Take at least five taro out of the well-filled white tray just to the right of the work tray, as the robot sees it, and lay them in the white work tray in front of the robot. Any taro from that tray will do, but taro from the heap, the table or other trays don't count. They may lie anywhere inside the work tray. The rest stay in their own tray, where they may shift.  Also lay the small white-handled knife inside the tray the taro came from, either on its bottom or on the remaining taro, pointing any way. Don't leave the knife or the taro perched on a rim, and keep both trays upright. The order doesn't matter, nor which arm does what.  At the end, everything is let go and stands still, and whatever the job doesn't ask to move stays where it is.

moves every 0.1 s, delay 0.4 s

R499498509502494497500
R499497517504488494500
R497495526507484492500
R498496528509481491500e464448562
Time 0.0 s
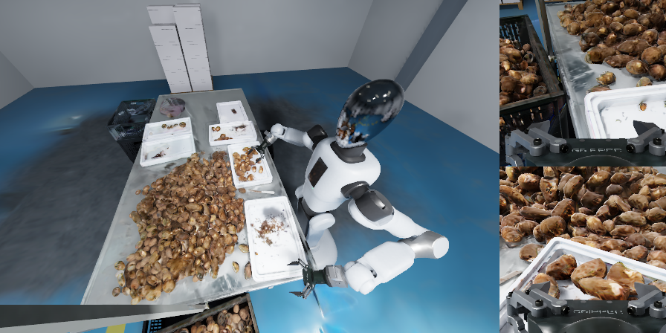C547 R498730477431557456444496583102e633698483 L538728284418557506507499600102e685682312

R497496529511479491500e460439560
R499499528512478490500
R498498527511479491500
R498498527512479492500e455447530
R498498528512480493500e457447524
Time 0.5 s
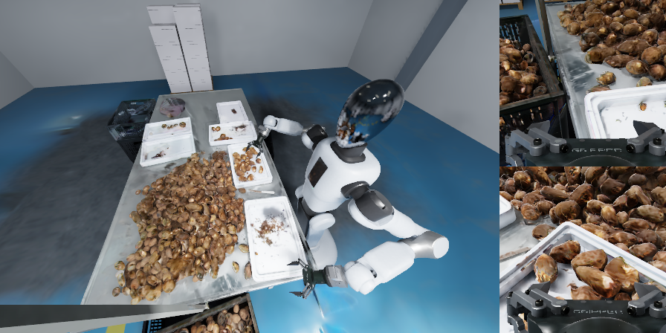C547 R498728485451569446423496564102e621684502 L538728284418557506507499600102e685682312

R499497528513480494500
R498497525510484496500
R497496522508488497500e475474505
R499499513504495498500e488483503
R500500505
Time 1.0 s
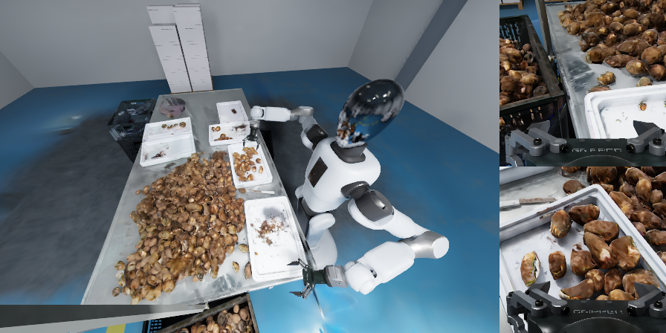C547 R498727497483585450404497529102e599659519 L538728284418557506507499600102e685682312

hold
hold
hold
hold
R509506491500499500493
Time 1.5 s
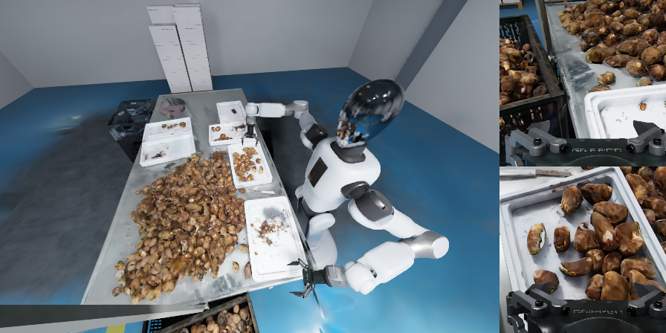C547 R498726504492589456401499515102e591651521 L538728284418557506507499600102e685682312

R519511482500498500493
R530518471500496500477
R534521464501494500481e529497497
R538526459501493500468e527491498
R541529458501492499478
R535533462501493499479
R528536463500494499489
